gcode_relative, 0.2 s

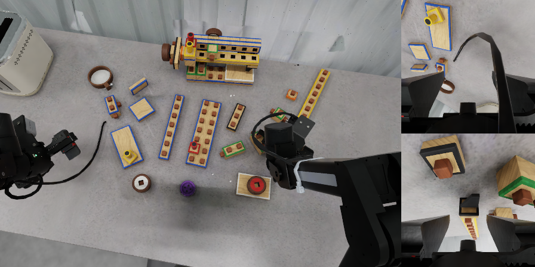R 416 -243 44, 59 -39 -71, 54 84 -1, 54. L 281 332 179, 40 -1 -92, -55 80 -25, 70. Camera 134 1 757, 37 3 -93, 8 -100 0

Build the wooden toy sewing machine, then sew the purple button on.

T1 G91 G1 X6.7 Y-3.7 Z-8.6 A0.0 B0.0 C0.0 S53.8
T2 G91 G1 X0.0 Y0.0 Z0.0 A0.0 B0.0 C0.0 S69.8
